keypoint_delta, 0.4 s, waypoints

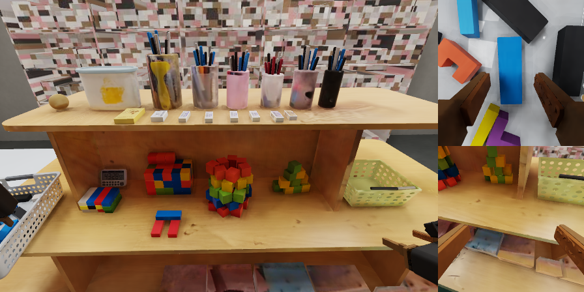R 380 371 295, -21 47 86, 97 0 24, 72. L -592 434 401, -6 96 26, 98 0 21, 36. Base. Camera 482, 0 46 89, 100 1 0

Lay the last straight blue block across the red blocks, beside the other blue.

R500500500500500500500500500 L499505502493500502503500501 B500500500
